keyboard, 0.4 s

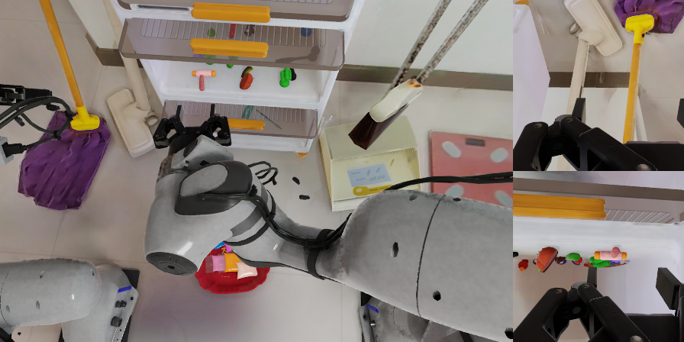R -120 606 342, -3 42 91, -100 0 -3, 62. L -438 564 352, 2 86 50, -100 -2 7, 89. Camera 969, 0 94 33, 100 0 0

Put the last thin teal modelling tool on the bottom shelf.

R> d10 f29 s43 k8 q3 l6 x43
